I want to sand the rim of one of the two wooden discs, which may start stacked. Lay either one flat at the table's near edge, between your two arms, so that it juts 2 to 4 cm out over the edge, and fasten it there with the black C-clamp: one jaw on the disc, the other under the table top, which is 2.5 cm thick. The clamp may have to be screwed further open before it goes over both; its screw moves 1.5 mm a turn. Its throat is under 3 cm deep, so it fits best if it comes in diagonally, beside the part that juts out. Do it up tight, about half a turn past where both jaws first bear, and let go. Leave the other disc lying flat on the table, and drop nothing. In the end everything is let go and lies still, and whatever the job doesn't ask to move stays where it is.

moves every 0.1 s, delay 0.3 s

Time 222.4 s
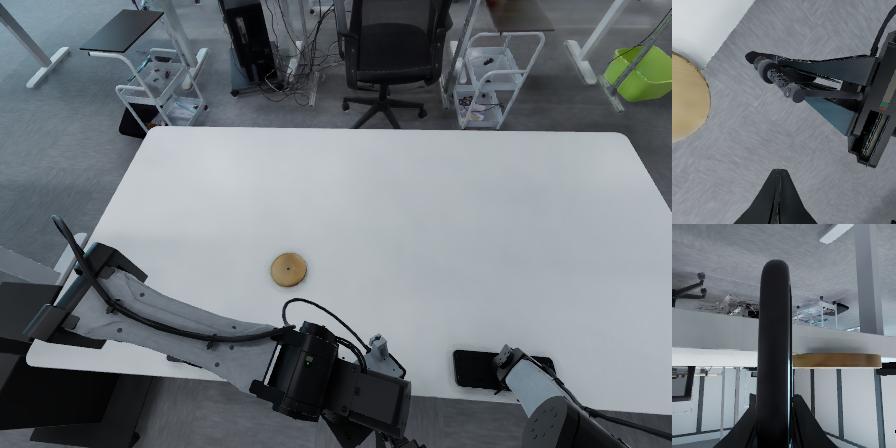C559 R509674244467558575409502458013 L498648246520595476561469427000

L504501493
L503501495
L502500496
L502500496
L502500496
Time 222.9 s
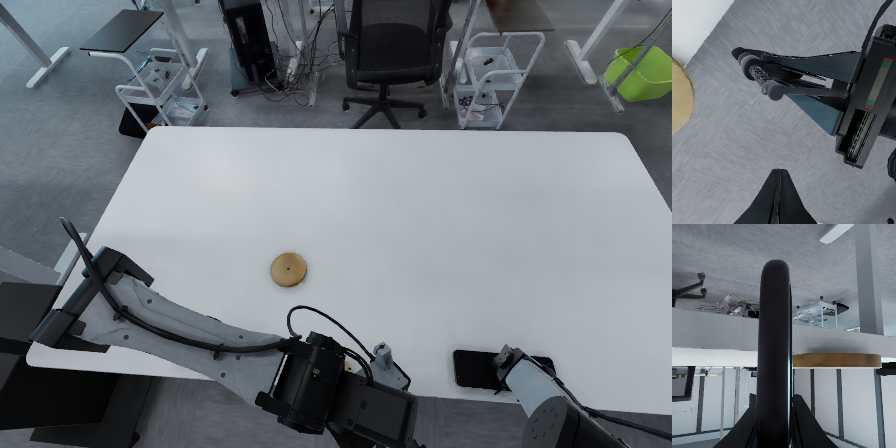C559 R509674244467558575409502458013 L499648244520595475561469427000

L502501497
L501501497
hold
hold
hold
hold
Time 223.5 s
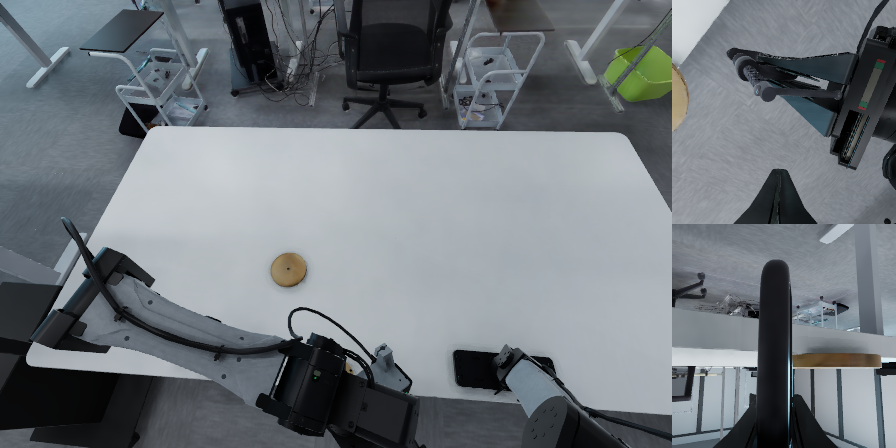C559 R509674244467558575409502458013 L500648243520595475561468428000

hold
L504511491
L508523482
L505525483
L497534494501499504500
L494541503502499504500
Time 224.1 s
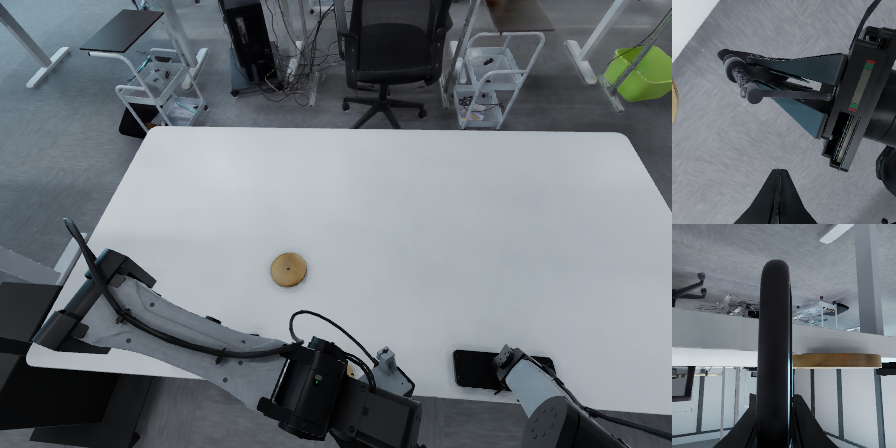C559 R509674244467558575409502458013 L502649240522594473560465428000

L503535504502499504500
L513524504503499505500
L522512507502499503500
L531502509
R495497503 L531499517
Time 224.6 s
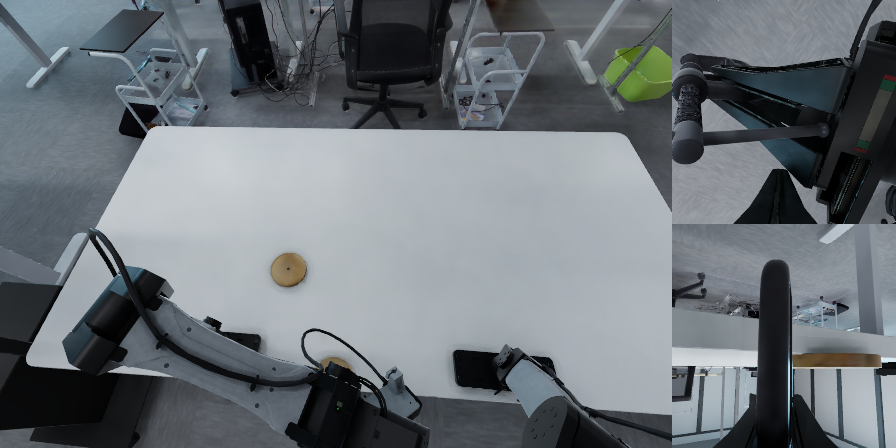C559 R510674244467558574409502458013 L505660235521594473560466428000

R494496504502500503490 L529497522500501497500
R491494503502499504490 L525497530500502496500
R489493502503498504490 L525496540502501495500
R486492500502497505490 L516496549505499494500
R485492497502496505490 L508497557508498493500
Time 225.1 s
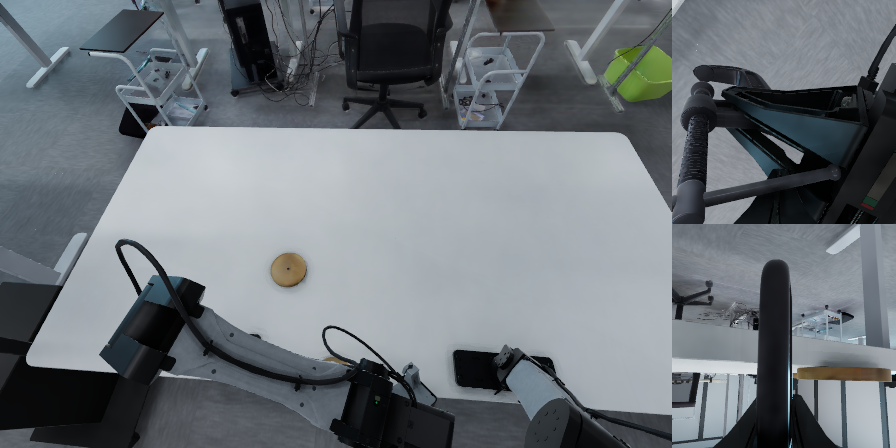C559 R513676243470560574408504460013 L511663237515595471562468428000

R484492495502495505490 L495499561510497493500
R483491493502493505490 L482501564512496493500
R483491492502493505490 L484504550512496495500
R485492492501494504490 L472509530512497500500
R490495493500497503490 L462513514511498502500
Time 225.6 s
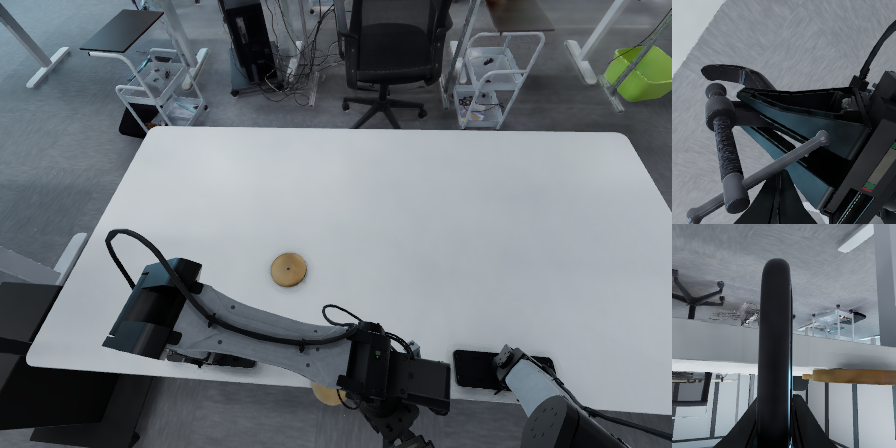C559 R514676246473560576407505464014 L512660246517591463560460430000

R493496493499498503490 L465513512511498503500
R497498495 L463514504510497505500
R501501498 L462516494509496506500
R502501499 L472516483508496507500
R502501499 L489512477506495505500
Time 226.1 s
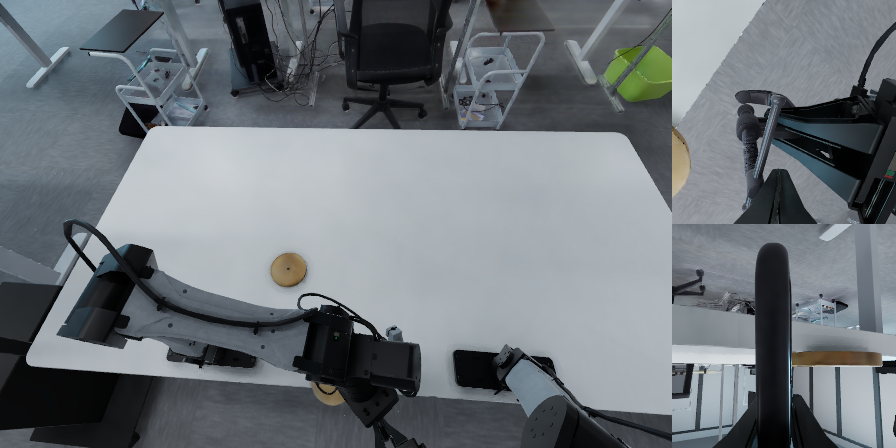C559 R509674244466557575410502458014 L506657250525591466556457429000

L507506477504495502500
L518503478503495501500
L528499486503496499500
R501501501 L532498494502496499500
L533499505503497499500
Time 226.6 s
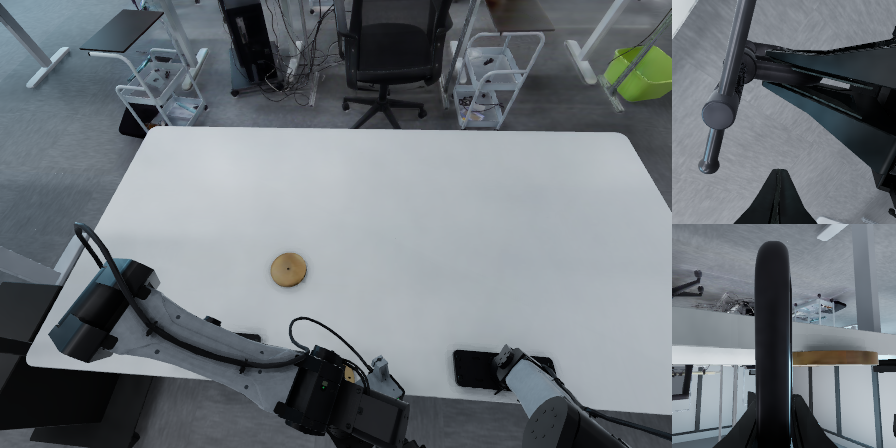C559 R509674244465557575410501457013 L499662239518594471559466427000

L534499511502498499500
R497498503 L533498519501499497500
R495496504503500502490 L532497524501500496500
R495496505503500502490 L520498530501502497500
R497499503 L512499535
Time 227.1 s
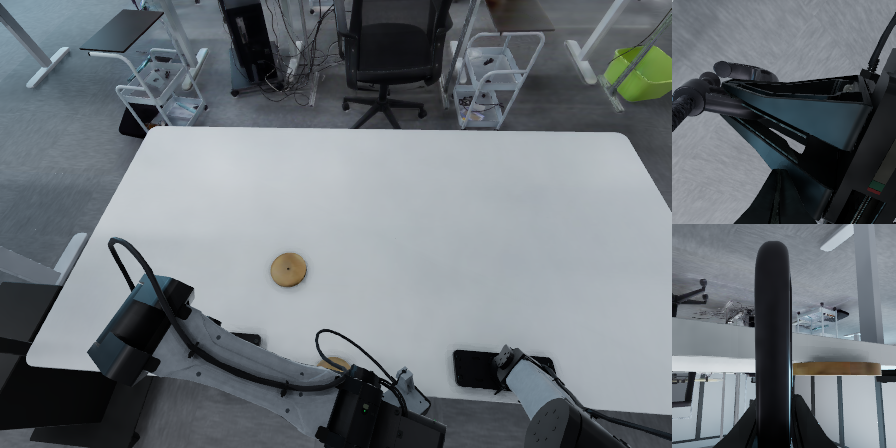C559 R511675242468560573409502458013 L510662237517595473562469428000

L499500537
L488500536501503500500
R502502499 L472501532501503501500
R502502499 L460498529501503501500
R502502499 L469496521501503499500
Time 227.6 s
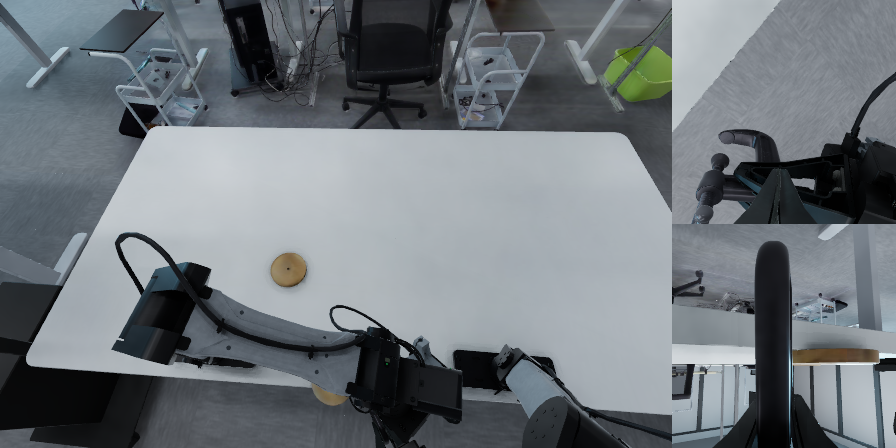C559 R509674244466557575409501458013 L518662249521594474563466430000

R502502499 L467498508
R502503499 L462503496
R502503500 L465505496502501503500
R503503501 L468506488502501504500
R504503502 L472507482500500504500
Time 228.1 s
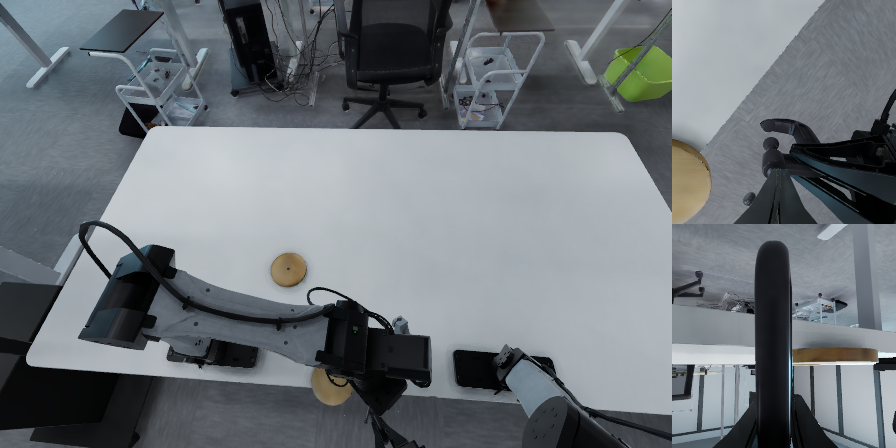C559 R509674243465557575409500458013 L509660255523593473561464429000

R503503502 L472507477499501504500
R503503504 L475506477497501505500
R501502505 L483504478496501504500
R501501505 L491501485497499502500
R501501504 L494501490
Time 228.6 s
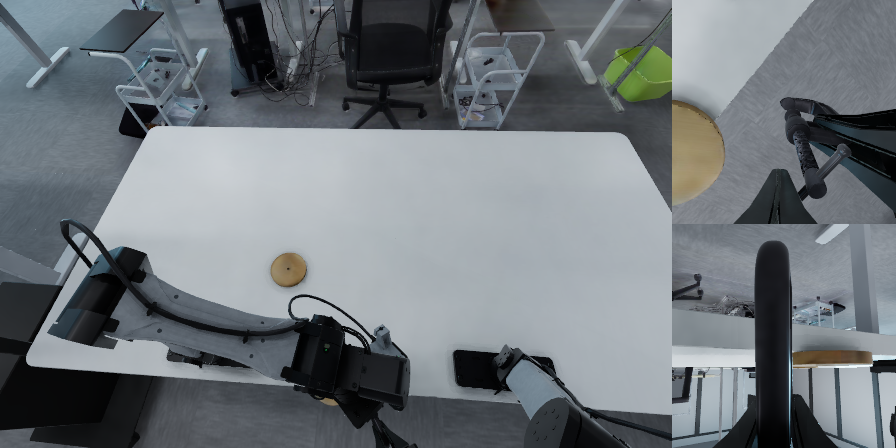C559 R509674242465558574410500457013 L501661251523595477560468427000

R501501504 L496501491
R501501503 L497502491
L499502492
L500502492
L501501494
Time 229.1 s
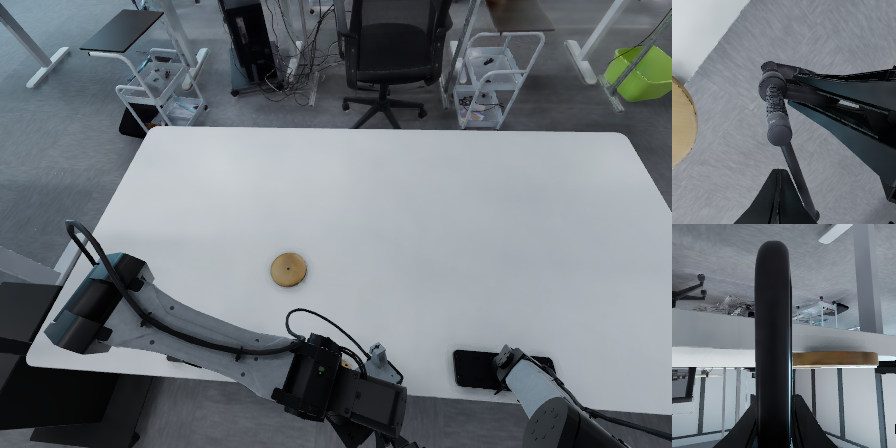C559 R509674243467558574409501459013 L499661245521594474561467428000

L502500497
L503498499
L502498500
L502498501
L502498501
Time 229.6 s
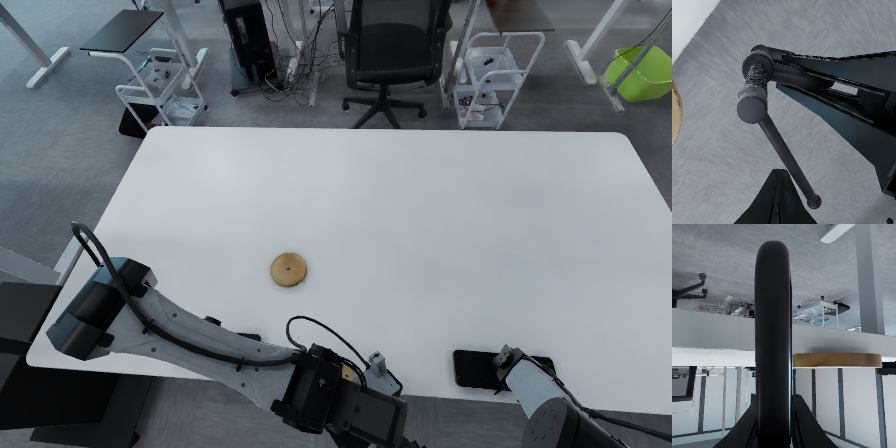C559 R510674244467558575409501459013 L498662242519594474561467428000

L502498501
L502498501
L502498501
L502498501
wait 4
L507500491
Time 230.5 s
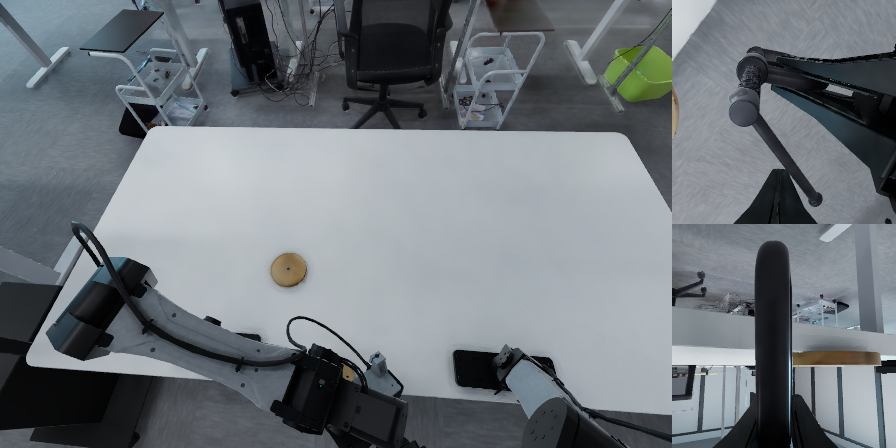C559 R509674244466557575409501458013 L498661242520594473561467428000

L514500481
L524501482
L530503491
L531503503
L528503509
R497498501 L529502517
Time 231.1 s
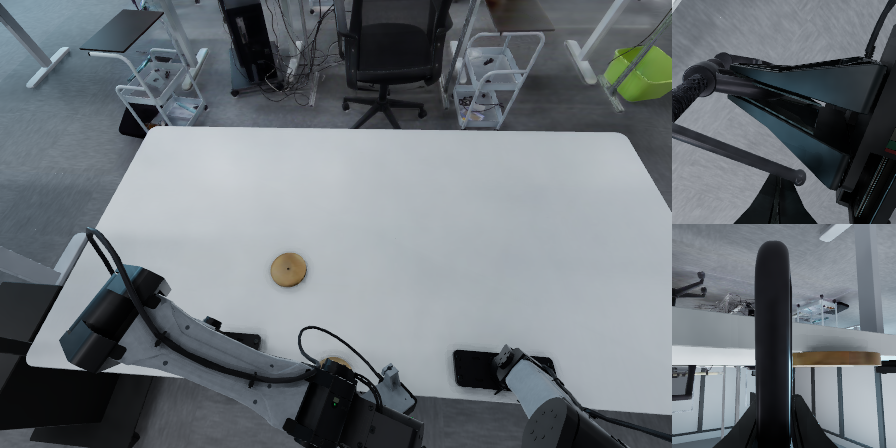C559 R509674244466557575409501458013 L505660236521594473560466428000

R497498501 L523503521
R498499501 L510505528500503502500
L502505531500503502500
L491505532500504503500
L483504532499504503500
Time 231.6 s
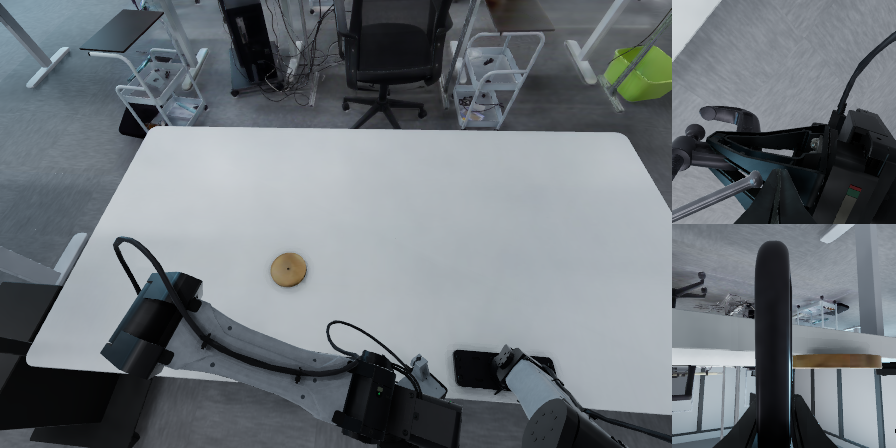C559 R510674244467557575409502458013 L517660241523594475562466429000

L468504528499504503500
L457502524499504502500
L453500506498504501500
L453500492498503501500
L457502478498502502500
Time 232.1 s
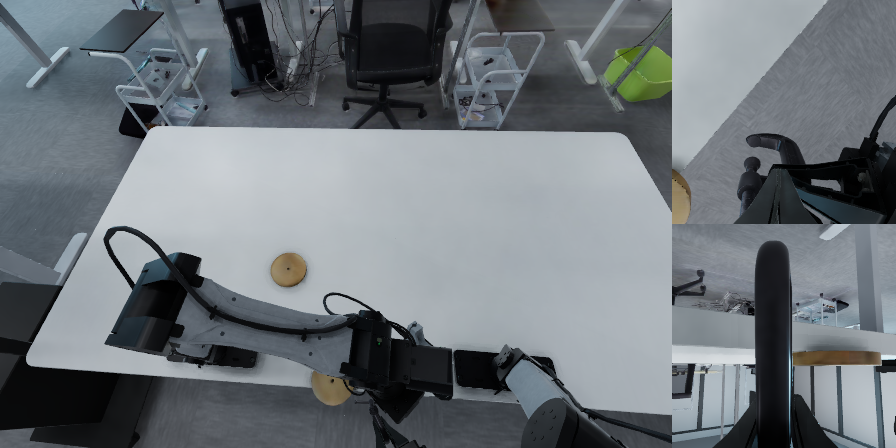C559 R509674244466557575409501458013 L514661255522595476563468429000

L459504469498501502500
L476505464498500502500
L490504457496500503500
L504505463497498504500
L514505466498497503500
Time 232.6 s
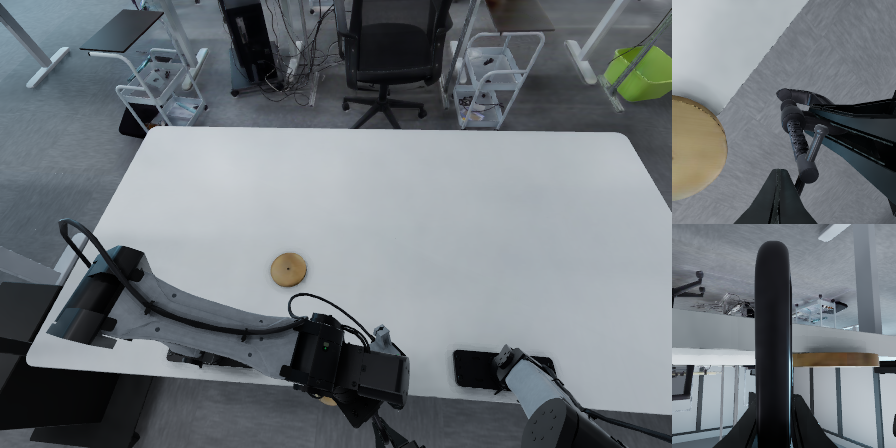C559 R509674244466557575409501458013 L500660251523595477559468426000

L524503479499497502500
L530502490500497502500
L531503503
L528504510
R498498500 L526504518
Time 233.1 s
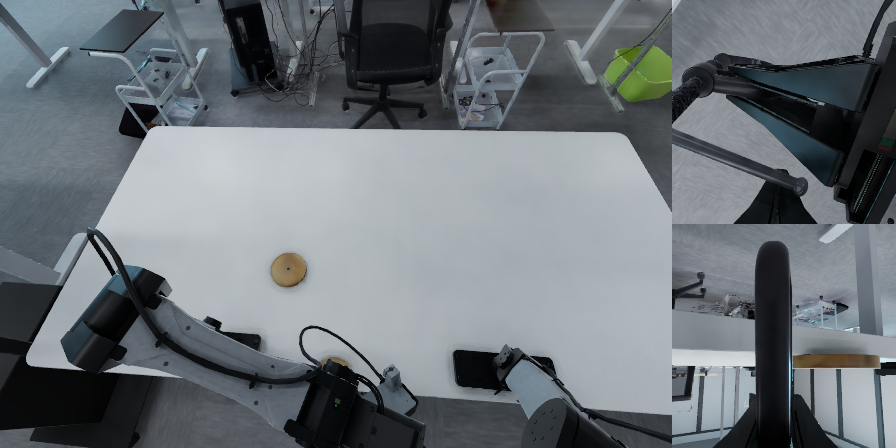C559 R509675243466557575409502458013 L505660236521594473559466427000

R498497501 L521504522
R498498500 L509504528
L500504531499503502500
L489504531498504502500
L480504531498504502500
